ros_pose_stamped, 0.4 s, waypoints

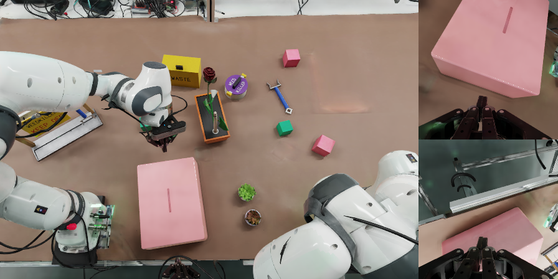R -182 136 96, 54 25 -80, 8 94 34, 0. L 225 204 110, -47 5 -88, -41 87 27, 0. Camera -77 22 1045, 34 0 -94, -1 -100 0
right_pose: {position: {x: -0.1817, y: 0.1359, z: 0.0957}, orientation: {x: 0.086, y: 0.945, z: 0.156, w: 0.274}}
right_gripper: {position: 0.0002}
left_pose: {position: {x: 0.2250, y: 0.2038, z: 0.1100}, orientation: {x: 0.239, y: -0.939, z: -0.085, w: 0.231}}
left_gripper: {position: 0.0003}

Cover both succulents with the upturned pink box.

right_pose: {position: {x: -0.1771, y: 0.1408, z: 0.1057}, orientation: {x: 0.095, y: 0.941, z: 0.158, w: 0.284}}
right_gripper: {position: 0.0000}
left_pose: {position: {x: 0.2230, y: 0.1991, z: 0.1061}, orientation: {x: 0.235, y: -0.938, z: -0.091, w: 0.239}}
